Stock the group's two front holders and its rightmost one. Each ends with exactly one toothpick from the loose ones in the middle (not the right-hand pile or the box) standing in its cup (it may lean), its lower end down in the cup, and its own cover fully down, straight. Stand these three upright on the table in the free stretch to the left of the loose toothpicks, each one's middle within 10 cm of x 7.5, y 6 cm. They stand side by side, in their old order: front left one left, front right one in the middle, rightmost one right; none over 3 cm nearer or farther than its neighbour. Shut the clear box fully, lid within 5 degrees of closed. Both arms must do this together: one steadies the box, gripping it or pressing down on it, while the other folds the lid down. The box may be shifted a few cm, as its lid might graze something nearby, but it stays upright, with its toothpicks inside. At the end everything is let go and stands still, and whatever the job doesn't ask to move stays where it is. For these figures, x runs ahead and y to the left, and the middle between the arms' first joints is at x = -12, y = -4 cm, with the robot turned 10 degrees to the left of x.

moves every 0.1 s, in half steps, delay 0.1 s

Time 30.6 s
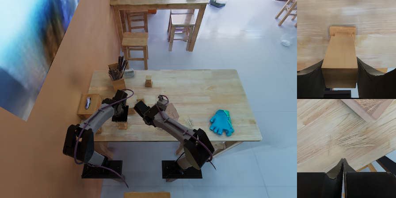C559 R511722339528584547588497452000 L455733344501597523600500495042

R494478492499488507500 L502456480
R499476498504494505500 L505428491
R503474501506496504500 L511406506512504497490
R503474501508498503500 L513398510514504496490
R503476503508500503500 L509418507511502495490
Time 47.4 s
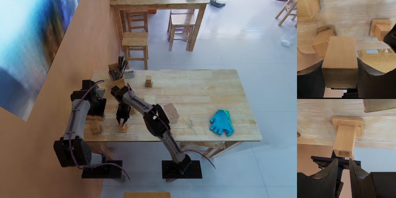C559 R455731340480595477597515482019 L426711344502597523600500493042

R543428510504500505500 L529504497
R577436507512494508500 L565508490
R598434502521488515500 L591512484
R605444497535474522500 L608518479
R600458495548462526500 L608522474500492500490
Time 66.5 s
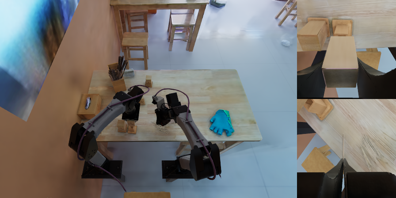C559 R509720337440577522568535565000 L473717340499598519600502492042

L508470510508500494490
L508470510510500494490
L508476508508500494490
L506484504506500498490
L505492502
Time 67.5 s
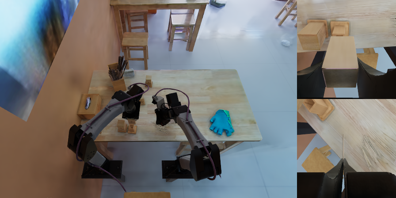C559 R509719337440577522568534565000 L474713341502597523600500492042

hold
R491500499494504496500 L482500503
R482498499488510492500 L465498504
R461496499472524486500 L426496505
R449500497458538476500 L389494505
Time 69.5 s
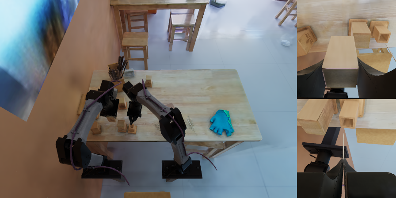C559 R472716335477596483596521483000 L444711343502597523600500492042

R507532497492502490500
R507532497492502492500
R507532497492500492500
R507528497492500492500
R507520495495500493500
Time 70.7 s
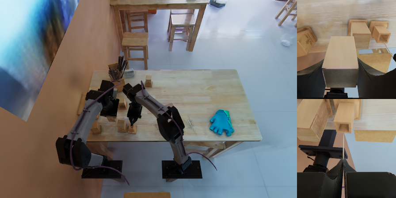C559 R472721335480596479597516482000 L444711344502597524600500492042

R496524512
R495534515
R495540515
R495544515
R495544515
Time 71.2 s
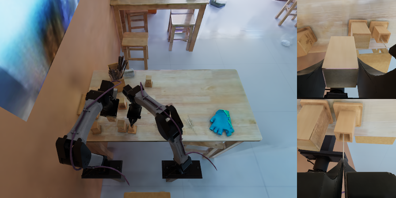C559 R471727336480596479597517482000 L444711344502597524600500492042

R496538512
R498530512
R500518511
R501510508
R503506507
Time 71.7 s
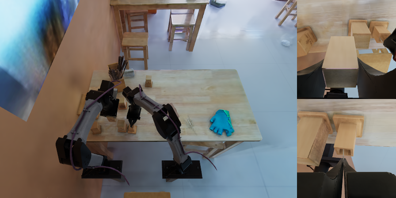C559 R470732337480596478597516482000 L444711344502597524600500492042

R503504507
R501504508
R501504508
R503504507
R502502506
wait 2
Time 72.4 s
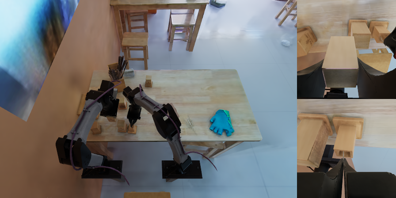C559 R470732338480596479597516482000 L444711344502597524600500492042

hold
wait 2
R498498501501500502514
R498498501500500500510
R500498500500500500507
hold
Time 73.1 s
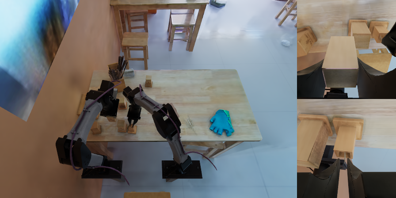C559 R470733338480596479597516483011 L444711344502597524600500492042

hold
hold
R500496500500500500509
R500494500500500500509
R501476502500500500506
R502460504
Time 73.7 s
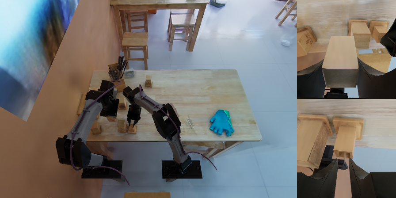C559 R471732338481596478597516482019 L444711344502597524600500492042

R518442508
R538434508504500505500
R570440506512496508500 L514502496
R587438505522492512500 L529504492
R593454494536480518500 L563508485
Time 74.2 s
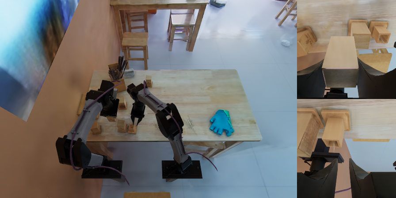C559 R481725338481596478597515481019 L445711344502597524600500492042

R587476490545470520500 L593512479
R581494481552460520500 L607516477
R578500478556454520500 L609522476498492501490
R576502479558452519500 L587536481496490502490
R575504477560452518500 L569546489495488504490
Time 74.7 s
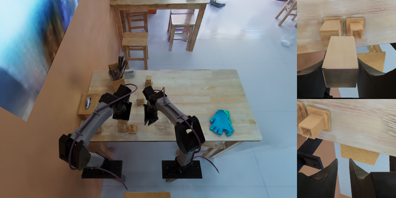C559 R497725337467594506594532509019 L466713339505597525599498487042

R571508479560450518500 L538552493495488504490
R568508476559450521500 L519558494496492506490
R563508474559446521500 L507550495496494506490
R558508472559444523500 L504540494494498507490
R552508474562442524496 L505528496496498506490
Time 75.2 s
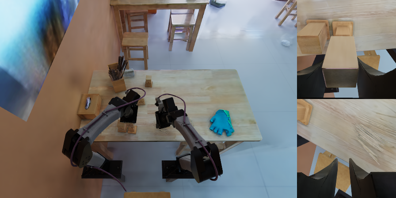C559 R514729334453582531584532543019 L471721338504597525600498492042

R548506474563440526500 L505520496496500506490
R541504474565438527500 L505516496496500506490
R536502476570436527500 L503516497496500506490
R530500479574434528500 L503516497496500506490
R527500482577434529500 L503516497496500506490
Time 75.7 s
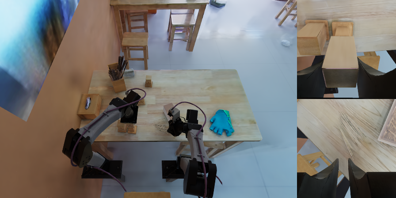C559 R530734329433563539566526570016 L471722338503597525600499492042

R517506495575442525500 L503512497
R517506510579452519500 L501506497
R513502527573468509500
R511500537563480500500
R502490532545488499500
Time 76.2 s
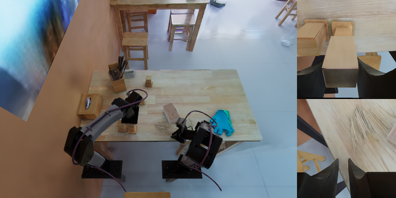C559 R533740325416543534543514589016 L471723338501597524600500493042

R501488523529496501500
R500484520520500502500
R499484518514502503500
R497486514510502504500
R496486512509502505500
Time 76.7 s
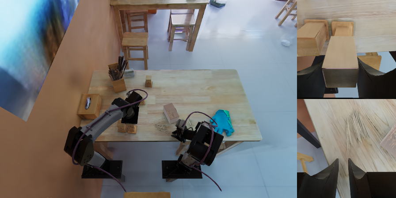C559 R534740326415540535540505591016 L471723338501597524600501492042

R498486510508502503500
R499490509505502502500
R500494506
R501496502
hold
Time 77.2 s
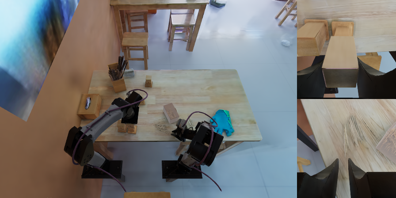C559 R533739328415538537541503591016 L471723338501597524600501492042

hold
hold
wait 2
L500506500496500502490
L499512498
L500512500494500502490
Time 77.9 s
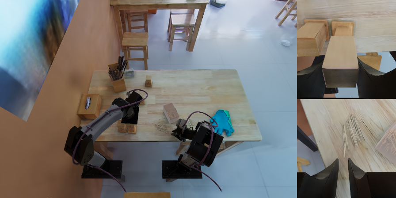C559 R533739328415538537541502591016 L471724338500597523600501492042

L500512500494500502490
L501512502494500502490
L501508502
L501508502496500502490
L501510502496500502490
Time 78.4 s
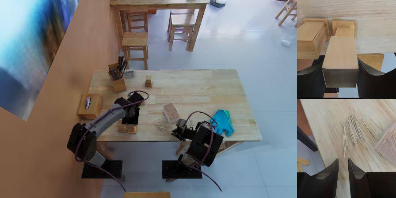C559 R534739328415538537541502591016 L471727337498598519600504492042

L501510502
L500514500494500502490
L500520500493500503490
L500520500493500503490
L500520500498500501490
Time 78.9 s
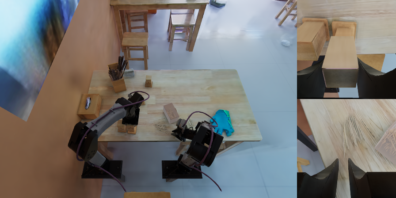C559 R534739328415538538541502591016 L471730337496599516600506492042

L501512502505500496490
L502510504508500492490
L502506504510500492490
L502502506511500491490
L502496506511500491490
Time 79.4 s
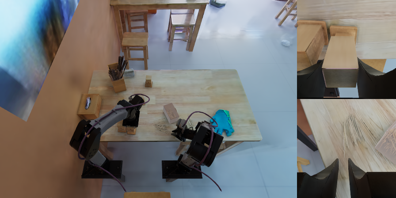C559 R534739328415538537541502591016 L470735337496598517600505492042

L505494507511500491490
L506496508510500492490
L506496508508500492490
L508498508508500492490
L508500508510500492490
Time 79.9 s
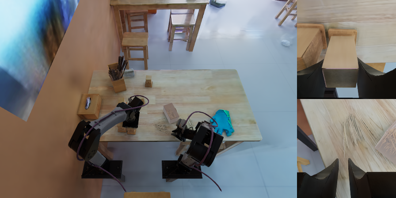C559 R534739328415538537541502591016 L470738337498598520600503492042

L507500506508500492490
L507498506508500492490
L507500506507500495490
L507504506507500495490
L506508504505500496490
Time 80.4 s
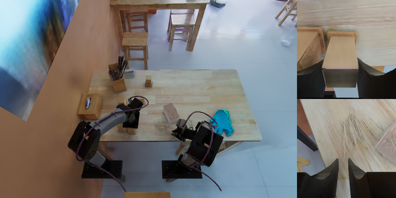C559 R534739328415538537541502591016 L471739337500598522600502492042

L505512502
L500500500500500500490
hold
hold
hold
L501500502500500500508
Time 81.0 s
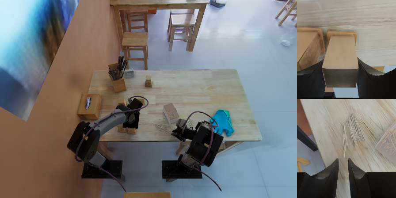C559 R534739328415538537541502591016 L471739337500597523600501492042

hold
hold
hold
hold
L501500502500500500514
L501500502502500499512
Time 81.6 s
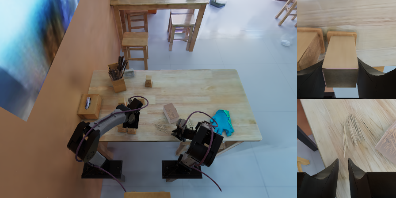C559 R534739328415538537541502591016 L471740337500597523600502492046

L501500502502500499507
hold
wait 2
L503494503
L503490503
L505468507
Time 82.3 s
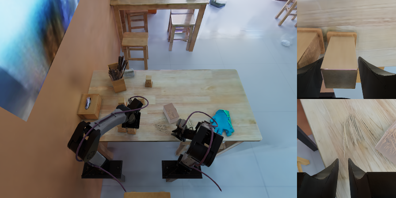C559 R534739328415538537541502591016 L471740337500597522600502492054

L506448510
L514416524
L520394537510498494500
L524400562512494493504
L526414582514492492500
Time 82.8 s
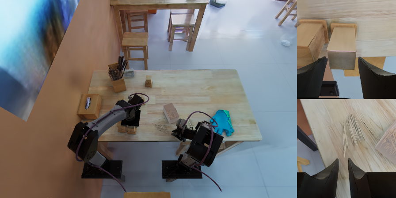C559 R534739328415538537541502591016 L472728338498598520600503492055

L531442615513486495507
L525468633508482499505
L524480646508480499508
L523482649510478498506
L526478650512478497508
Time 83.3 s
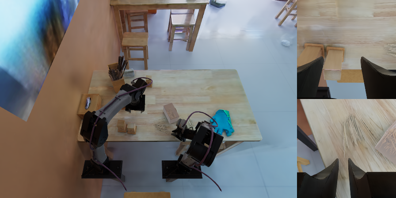C559 R534739328415538537541502591016 L479722363498597525600502501067

L525478648512478497505
L520488630510480498505
L515498615510482498500
L505502580507486497500
L501504554506490498500
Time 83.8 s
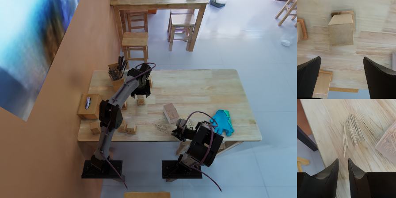C559 R534739328415538537541502591016 L485722387496596528599501511073

L493498529504492498500
L491492521506494498500
L491492515504496498500
L491492515
L489492515504496498500
L489492515504496498500
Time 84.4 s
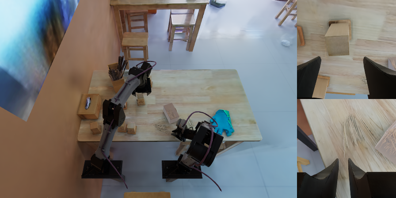C559 R534739328415538537541502591016 L485723390496596529599501512073

L489496511
L495498509
hold
hold
hold
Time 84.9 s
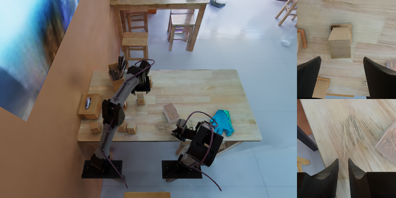C559 R534739328415538537541502591016 L484722391496595530599500514073

hold
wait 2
R493506505500498500500 L499508498503496501500
R488512507 L495516498504494500500
R478522509501496502500 L492538490505492502500
R463528505496494506500 L489536483505492502500
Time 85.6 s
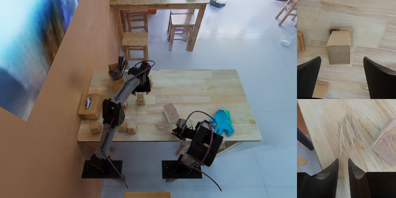C559 R534740331416539538540496591016 L484730392494595530599501516073

R456528494489494511500 L491522484506494500496
R459526489485496515500 L495514489508498499500
R470518484485500515500 L499512492507500497494
R477512481486500512500 L499512492
R482508482489500511500 L501500493
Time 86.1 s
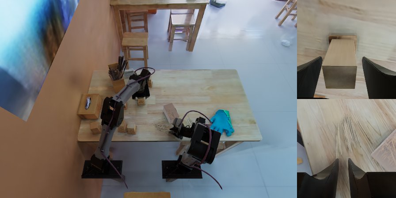C559 R531743333415539536538497592016 L483741392492595531598502519067

R482508484490498508500 L502490495
R483508485492498508500 L502482495
R483508485492498508500 L501482493
R486506488494500507500 L501482491
R492504492 L501482491
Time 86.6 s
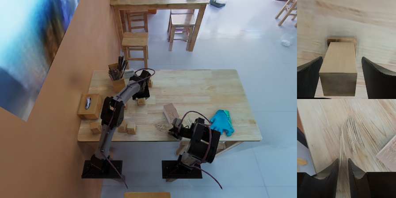C559 R529744331414537535538501593016 L483741392493595531598501519067

R497502497 L501482491
L501482491
L500480496
L502478499
L503484501
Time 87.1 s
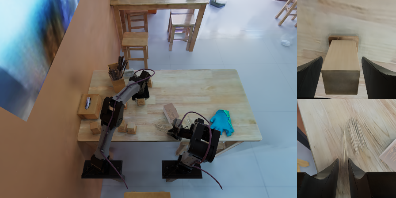C559 R528744331413536535538503592016 L483740391493594532598501519067

L500494500
hold
L499506498
L501506497
L500504500
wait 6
R497502499499498498500
R497502499499496498500
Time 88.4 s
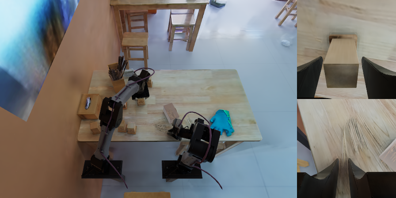C559 R528744331413536534538502593016 L483739391494594533598500519067

hold
hold
hold
hold
hold
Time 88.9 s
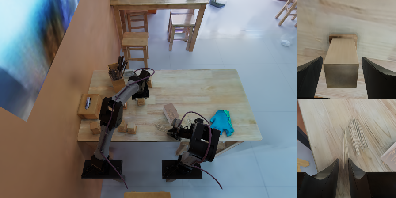C559 R528745330413536533537503593016 L483739391494594533598500519067

R502500504
R502500506
R502500506
R502498506
R502498504
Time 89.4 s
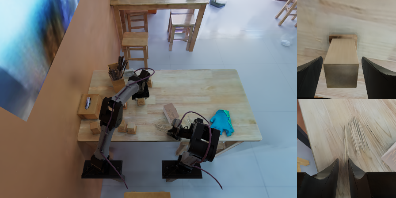C559 R528745330413537533536502593016 L483739391494594533598500519067

hold
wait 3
L499504498
L501504497
R504506498498500496500 L501504497498500501460
R507512497496498491500 L499504498498500501460
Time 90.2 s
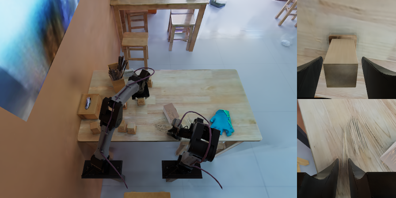C559 R528745331413537533536502593016 L483739392494594533598500519049

R512518493495498487500 L499504498498500501477
R516522491493498483500 L500504500500500500485
R511518491495500487500 L500504500500500500485
R508514494496500491500 L499504498498500501485
R508514492494500492485
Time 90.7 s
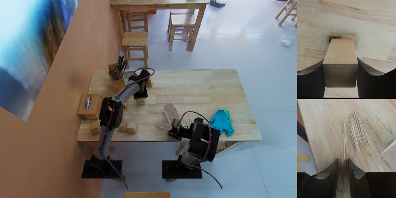C559 R529746330415542532536502593016 L483739392494594533598500519042

R508514492494500492485
R507514491495500493495
R504514490495500493500
R504514490495500493500
R504514490495500493500
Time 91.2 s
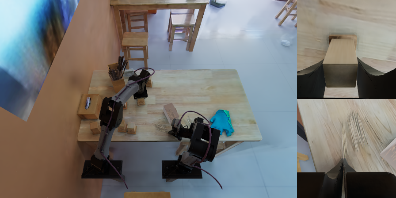C559 R529746331415542532536502593000 L483739392494594533598500519042

R498500494499500503500 L499496498
R489488500503502512500 L499490498
R489478500502502510500 L502480484
R489470500502502510500 L506470474
R492450501496506506500 L512468450
R493434505492512501500 L516466424504504498490
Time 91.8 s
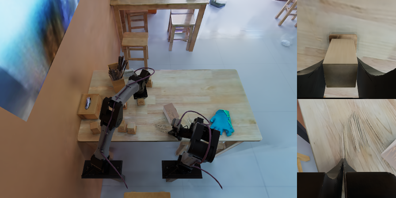C559 R529744330415541531536504593000 L483738390493595531598501519042

R497422508478522494500 L520468403504510498490
R500422504460532488500 L523468399506514498490
R502428499444542486500 L521468400506518498490
R505432496437548483500 L518468402507522495490
R506440493434552482500 L516468402507524495490
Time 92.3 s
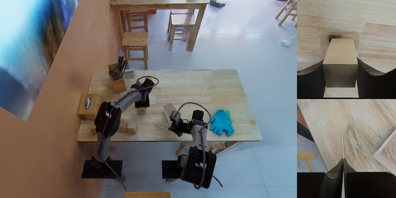C559 R528728331424556534550516585000 L487738370495595530600503509042

R509444496437552479500 L515468401507526495490
R513458499449546482500 L515468401507524495490
R513468501463538485500 L514470399507522495490
R511486500477526492500 L513472401508514492490
R506494500488514496500 L510474405508508492490
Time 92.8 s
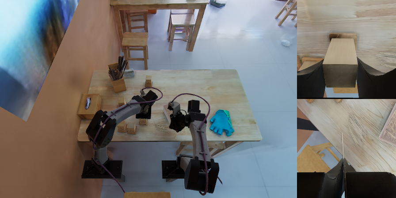C559 R528719330440574531570531564000 L490737349499595530600503493042

R503498501493508499500 L506476426508500492490
L501478445508496494490
R499494503 L497468471508494494490
R499494503 L494456485507494495490
R498496501 L492430492507496495490
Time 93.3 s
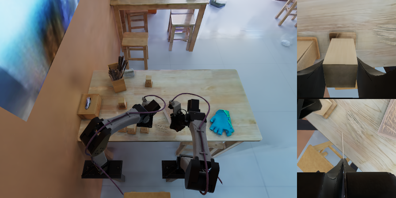C559 R529719330442575531573532560000 L491736338500596530600503491042

L498404501510496494490
L511382511514498488490
L515374515518498486490
L511392511516498487490
L508412508515498489490
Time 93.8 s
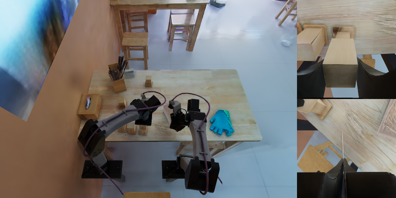C559 R529719330442575530573532560000 L490721338498596529600504492042

L504438505511498491490
L504454505511498491490
L503464503511498491490
L501466502510500492490
L501466502510500492490
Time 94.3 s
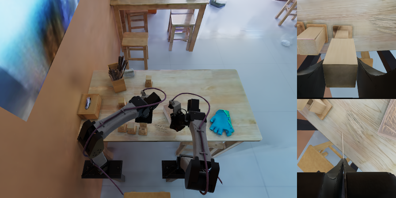C559 R529719330442575530573532560000 L491718338499596529600504492042

L501466502510500492490
L501468502510500494490
L501476502508500494490
L501488502
L500500500
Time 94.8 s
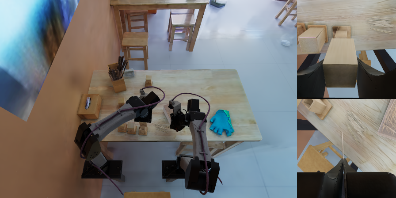C559 R529719330442575530573532560000 L491713338502594534600500492042

hold
hold
hold
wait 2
L499504498
L499504498
